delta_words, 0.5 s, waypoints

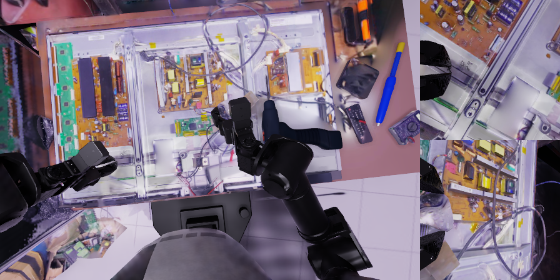R 70 712 133, -15 75 64, 97 -1 23, 59. L -307 708 -54, 20 97 13, 59 -1 -81, 8. Camera 760, 2 100 3, 100 -2 0

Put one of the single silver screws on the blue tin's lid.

R left 1 up 22 away 24 tipaway 1 tipleft 1 close 41 L up 5 away 3 tipaway 1 close 8
